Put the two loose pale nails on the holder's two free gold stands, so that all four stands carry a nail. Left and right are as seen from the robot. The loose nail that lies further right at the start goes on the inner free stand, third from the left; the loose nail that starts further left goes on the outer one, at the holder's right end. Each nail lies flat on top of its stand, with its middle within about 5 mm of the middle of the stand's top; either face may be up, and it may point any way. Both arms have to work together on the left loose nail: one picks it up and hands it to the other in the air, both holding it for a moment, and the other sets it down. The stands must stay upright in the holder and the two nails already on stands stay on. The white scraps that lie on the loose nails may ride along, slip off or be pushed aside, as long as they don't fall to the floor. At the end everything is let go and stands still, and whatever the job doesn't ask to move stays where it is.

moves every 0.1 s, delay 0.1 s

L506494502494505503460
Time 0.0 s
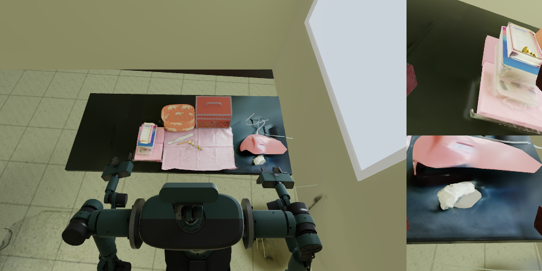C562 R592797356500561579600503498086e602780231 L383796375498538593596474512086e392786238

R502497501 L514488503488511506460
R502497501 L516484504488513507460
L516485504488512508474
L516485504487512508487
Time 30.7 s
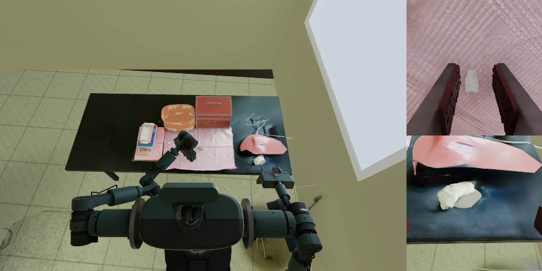C562 R592797356500561579600503498086e602780231 L472824384501600500567499426022e432764323

L500502501
L500502501
L499503501
L499503501
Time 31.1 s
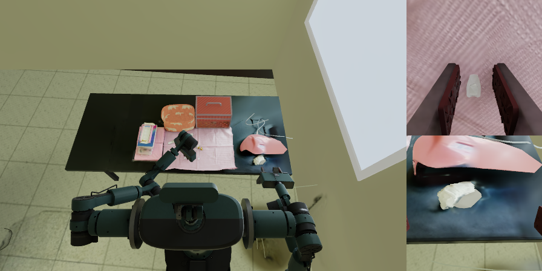C562 R592797356500561579600503498086e602780231 L472825384501600500567499426022e432764323

L500502501
L500501500500500500485
L500500500500500500485
hold
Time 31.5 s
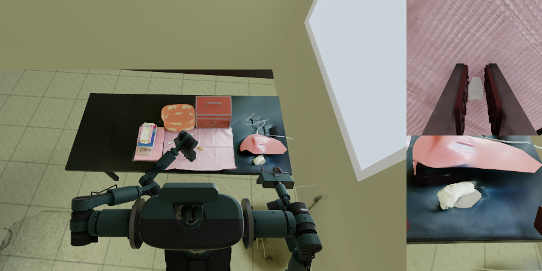C562 R592797356500561579600503498086e602780231 L472825384501600500567499426010e432764323

hold
hold
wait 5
R496496501500500500460 L501499500500498500500
R492491502500500500460 L502498500500495500500
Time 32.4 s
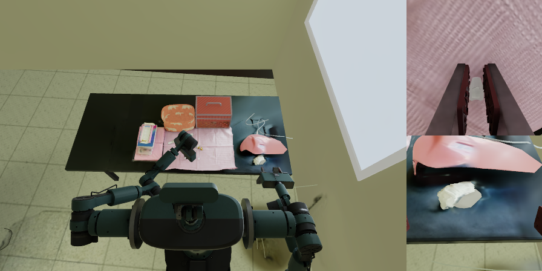C562 R592797357500561579600503498078e602780232 L472825384501600500568499426009e432764323

R490490503500500500460e516503513 L503497500500494500500
R491490503500500500468e523502515 L503497500500494500500
R492490502500499499481 L503497500500495500500
R491489502500500500493 L502497500500495500500
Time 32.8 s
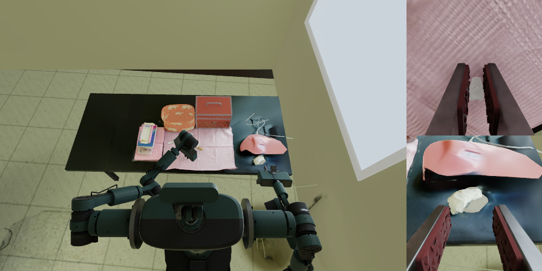C562 R588793357500562579600503498025e606781237 L473824384501600499573499432009e433763323

R494493502e514502514 L501497500500496500500
R493493502e518501515 L502497500500496500500
R492491502 L503497500500494500500
R491489503 L503497500500494500500
